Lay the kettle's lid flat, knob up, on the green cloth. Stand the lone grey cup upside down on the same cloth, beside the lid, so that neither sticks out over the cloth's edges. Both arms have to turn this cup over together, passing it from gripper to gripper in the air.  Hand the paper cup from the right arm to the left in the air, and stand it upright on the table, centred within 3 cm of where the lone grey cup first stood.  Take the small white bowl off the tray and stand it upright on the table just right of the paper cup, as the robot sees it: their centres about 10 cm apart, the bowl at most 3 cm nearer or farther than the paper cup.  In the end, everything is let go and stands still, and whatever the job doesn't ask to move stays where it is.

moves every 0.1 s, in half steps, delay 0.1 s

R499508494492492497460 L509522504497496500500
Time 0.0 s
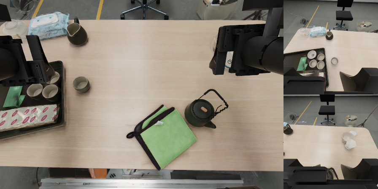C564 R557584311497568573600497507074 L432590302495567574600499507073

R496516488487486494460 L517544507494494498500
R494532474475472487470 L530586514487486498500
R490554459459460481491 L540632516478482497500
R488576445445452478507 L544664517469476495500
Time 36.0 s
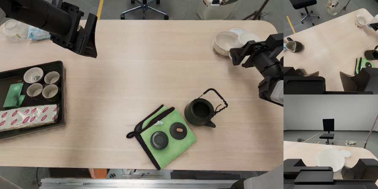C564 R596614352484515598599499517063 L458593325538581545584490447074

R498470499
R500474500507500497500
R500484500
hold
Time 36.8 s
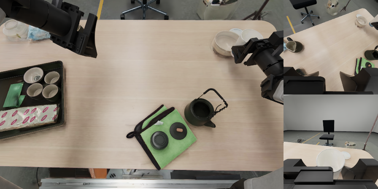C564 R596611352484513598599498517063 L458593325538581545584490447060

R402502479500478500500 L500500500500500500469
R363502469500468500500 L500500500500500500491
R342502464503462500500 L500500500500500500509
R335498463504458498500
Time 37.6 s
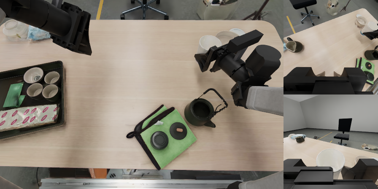C564 R552611344452515587588499548063 L458593325538581545584490447031

R338498456506456499500
R339498454504456501500
R340500455504456501500 L525494503500504500500
R342500456504456501500 L551490504500508500500
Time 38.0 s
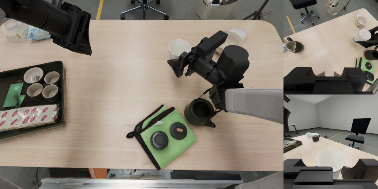C564 R525611337434514574574498567063 L458593325538581545584490447030

R346500462504458501500 L592482509500512500500
R350500469504460501500 L624476519502516501500
R380510479500468500500 L614490522499512502500
R410524482496474499500 L588510518494508505500
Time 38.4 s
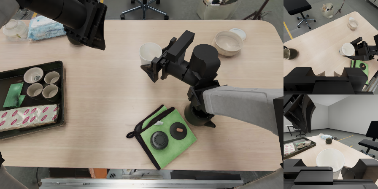C564 R500607332420510559559495581063 L477586326545578544578490438030

R451534490492484497500 L539526511490500507500
R477538494492490497500 L507528510490496507500
R489538495491494496500 L493526510493494507500
R492538494491494496500 L494522513495494507500
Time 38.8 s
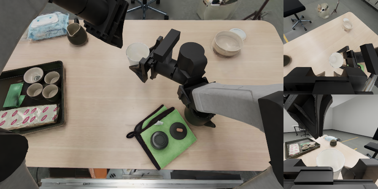C564 R495606331418509556556495583063 L483586326546579540576488437030

R492538494491494496500 L496520517498496506500
R492540494491494496500 L496520517498496506500
R492534494492494497500 L497518515
R492522494494494498500 L497512510
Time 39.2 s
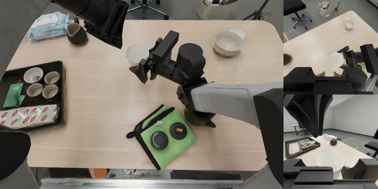C564 R495610331417512555555497584063 L482588327543581540578489438030

R493506495 L499504504
R497498498
L500496500
L500496500
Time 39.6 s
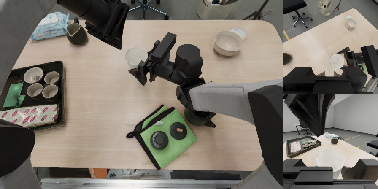C564 R494611330416513553553497585063 L482589327542582540578490439030

L500496500
L501496498
L501496498
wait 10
L508512506
L518528513
L527544521
L532550528
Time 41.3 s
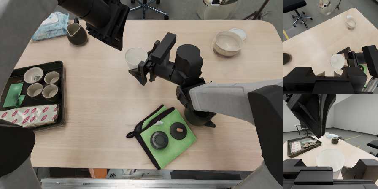C564 R494611330416513553553497585063 L482592328541582539579489439030

L535548530
L534550532
L528552530
L525554527
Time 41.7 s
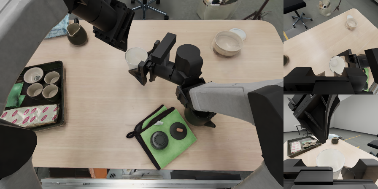C564 R494611330416513553553497585063 L485594330542580542578490439030

L521556522
L522554521
L521554519
L521554519
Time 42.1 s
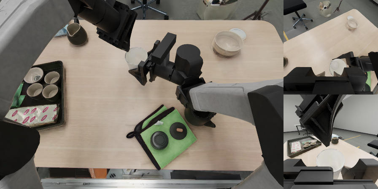C564 R494611330416513553553497585063 L487597332542580542579490439030

L522554518
L518552516
L516550512
L515544510
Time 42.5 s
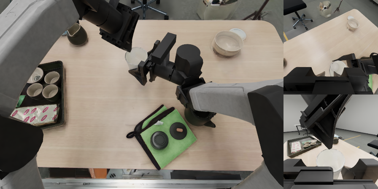C564 R494611330416513553553497585063 L488599333543580542579491439030

L513542509
L513542509
L513540509
L510536507
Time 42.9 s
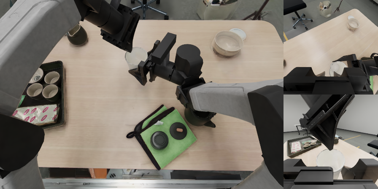C564 R494611330416513553553497585063 L488600334542580542579490439030

L506524502
L502508501
L500496503502500497470
L500494503502500497470
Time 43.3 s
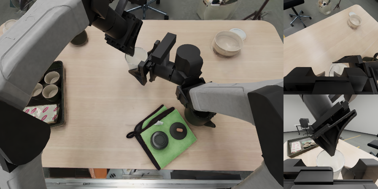C564 R494611330416513553553497585063 L489605334542582540579490439016

L500494500501500498484
L496492502
L496492502
L496492502
L496492502
L497492500
L497492500
L497492500
L497492500
L500492500
L500492500
L498494499
L497492500
L500492500
L500494500
L500494500
L500494500
L498494499
L500494500
L498494499
L500494500
L500494500
L500496500
L497496500
L497496500
hold
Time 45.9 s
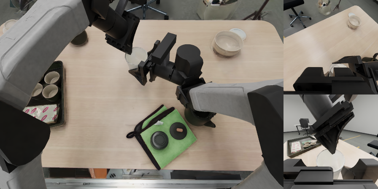C564 R494611330416512553553497585063 L490605334543581540578489439004

hold
hold
R500502500498502499514
R500502500498502499510
R500502500498500499508
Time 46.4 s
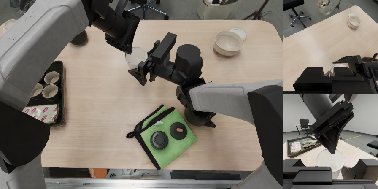C564 R494611330416512553553497585071 L490605334542581540578489439004

L504500498
L504502498
L504502498
hold
R522492486498502499500 L478502507
R547484472 L454502514
R591462459492516494500 L408506508500490500497
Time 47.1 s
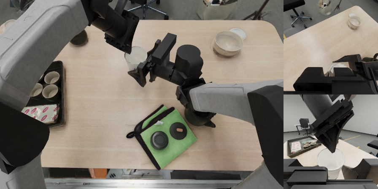C564 R495612329416513553553498585074 L489604335542581541579490439004

R625432456489528492500 L372510500498480499497
R634412467485542487500 L353516476498470499497
R631422475476552483500 L356518469501466496497
R627454477462560478500 L362522463503464495497
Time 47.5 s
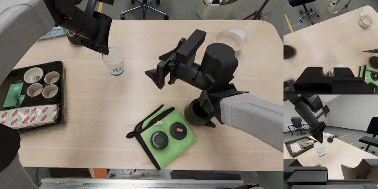C564 R512600323425518564565500576074 L467605332534582545587490451004

R631476478451566475500 L364526467505460496497
R637474480450570474500 L370528472505458496497
R642464476450574474500 L374532474504458498497
R641462470451572475500 L407542483502468497497
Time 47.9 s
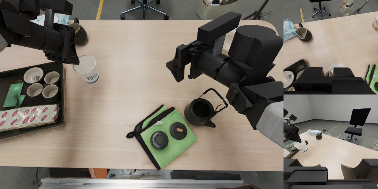C564 R532590322454539580587502550074 L441607323523581553596490473004

R639462464453572476500 L434554490501476498497
R617474460459562481500 L467564498501486498497
R595482460466552486500 L486570502500492497497
R563498466474534491500 L495568504
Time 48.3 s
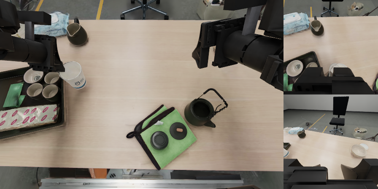C564 R549583321483556581598498522074 L432614320518581555598490483004

R539504476483522496500 L499564509
R522504486488514499500 L500552507
R512498494494508501500 L501542506
R508490499499508502500 L500534503
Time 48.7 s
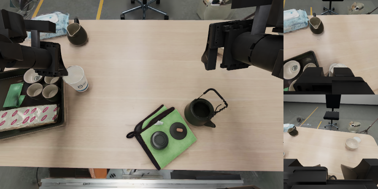C564 R553585317490562577599496516074 L432618321518580558598491482004

R508488503500506503500 L500534500494496498497
R507486505502506501500 L501536496492496497497
R504490505 L502538494492496497497
R500496503 L502536494492498497497
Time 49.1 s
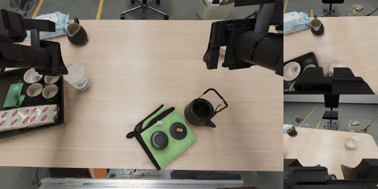C564 R554583318492562578599497513074 L432619322517579559598491483004

R500504500 L502530494491498499497
R500504500 L500522497
L498512499
hold
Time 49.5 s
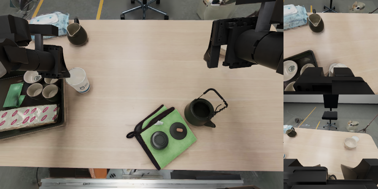C564 R554583318492562578599497512074 L433622321518581556598489484004

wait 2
L500500500500500500523
L500500500500500500523
L500500500500502500519
hold
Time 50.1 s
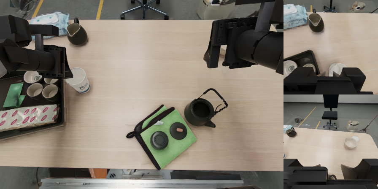C564 R554583318492562578599497512074 L433622321518581556598489484027

hold
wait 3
L494476491
L491452481500498500500
L456424472502486494500
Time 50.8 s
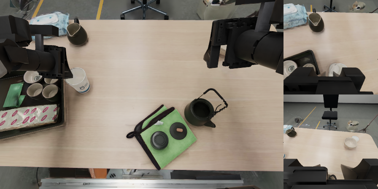C564 R554583318492562578599497512074 L432623321518582555598489485026

L423394463504474488500
L386394473507456480500
L372412483509446474500
L376454485508442469500
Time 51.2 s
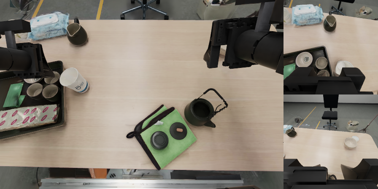C564 R554583318492562578599497512074 L417615317511581558599486502026

L383490485504442463500
L393522492503444461500
L393540505505446462500
L416534514508456469500
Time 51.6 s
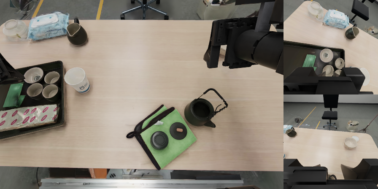C564 R554583318492562578599497512074 L393618312501581559587470538026

L435516522512466476500
L465488532515480489500
L485470536516492494500
L496464534516498499500
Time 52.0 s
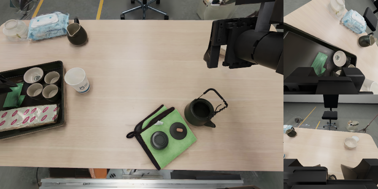C564 R554583318492562578599497512074 L385625310499581558578464552026

L499468529514500498500
L500472524511500498500
L502474521511502498500
L502478518510502500500
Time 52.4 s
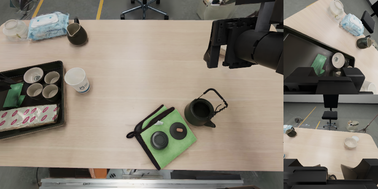C564 R554583318492562578599497512074 L385623312499580561577462551026

L502486511506502499500
L503492507
L502494504
hold
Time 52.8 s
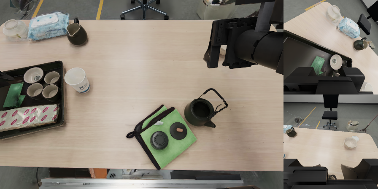C564 R554583318492562578599497512074 L384620315499577564577460549026

L505504496
L503504495
L503504495
L505504496
L505504496
L503504495
L502504497
L501504496
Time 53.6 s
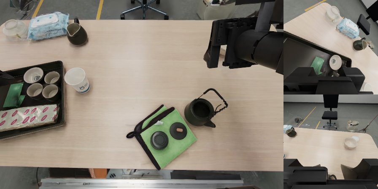C564 R554583318492562578599497512074 L384620315500577564577460549026

L501504496
L501504496
L501504496
L501504496
L501502496
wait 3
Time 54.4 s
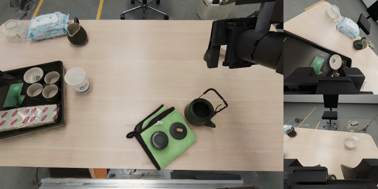C564 R554583318492562578599497512074 L385620315500577563577460549026

hold
L502518511
L505534521
L509554536
L510566549
L504562550502496504500
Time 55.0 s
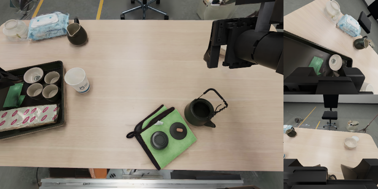C564 R554583318492562578599497512074 L387626318503579562577459548026

L496554547504496505500
L490542542505494506500
L488536541507494507500
L487520532507494507500
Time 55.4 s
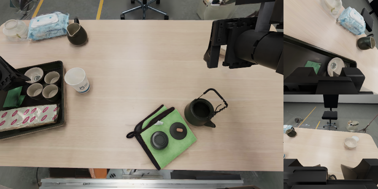C564 R554583318492562578599497512074 L389634322503579561577459549026

L489508526507494507500
L486500520507494507500
L486500517507494505500
L487500515507496505500
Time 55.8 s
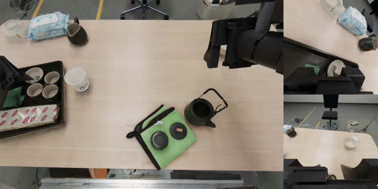C564 R554583318492562578599497512074 L388635324502579562577460549026

L488502514505496503500
L490502510504496505500
L494504505
L498502503502498501474
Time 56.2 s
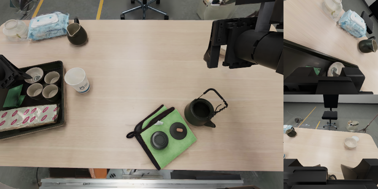C564 R554583318492562578599497512074 L387635325500577563577460549026

L503504500498500499474
L505506496498502499488
L505506496
L505504496
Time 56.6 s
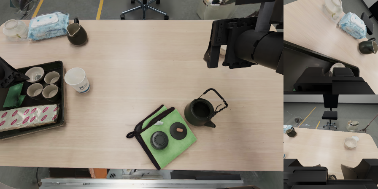C564 R554583318492562578599497512074 L386635326499577564577460549003

L505504496
L505484496
L505464496
L506430495
L505398496
L502384501
L498378503505500503497
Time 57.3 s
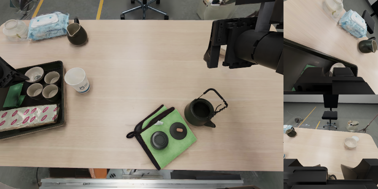C564 R554583318492562578599497512074 L387631326501579561577460551003

L501400498505500503497
L503418495505500503497
L503432495507500505497
L501436498507500505497
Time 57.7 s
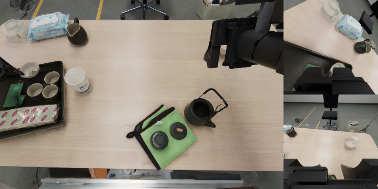C564 R554583318492562578599497512074 L387627325502580560576460551003

L497434500510500507497
L496434502510500507497
L494436505510500507497
L494450508511500505497
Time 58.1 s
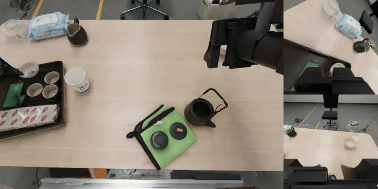C564 R554583318492562578599497512074 L388621325501579561577460550003

L497476505505500503497
L500504497
L500516497
L500518497
